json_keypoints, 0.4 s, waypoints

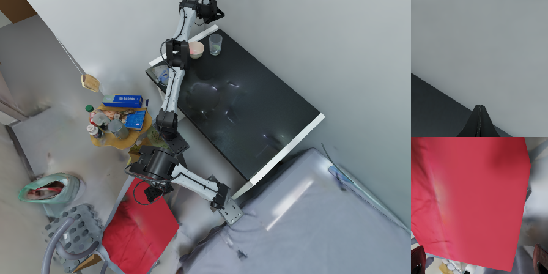R -227 34 -176, -48 -2 -87, 87 -6 -48, 85. L 579 508 187, 89 -25 -39, 18 -58 79, 0. Camera -103 -214 846, 25 31 -92, 78 -62 0
{"right": {"points": [-169.3, 36.9, -71.2, -273.3, 36.9, -150.8, -181.5, 31.0, -201.5]}, "left": {"points": [473.2, 538.0, 234.0, 581.3, 501.9, 195.3, 577.6, 513.5, 179.4]}}

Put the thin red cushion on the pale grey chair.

{"right": {"points": [-169.9, 40.9, -65.7, -273.0, 45.7, -146.4, -180.4, 41.1, -196.3]}, "left": {"points": [473.3, 537.9, 233.8, 581.5, 501.7, 195.2, 577.8, 513.3, 179.3]}}
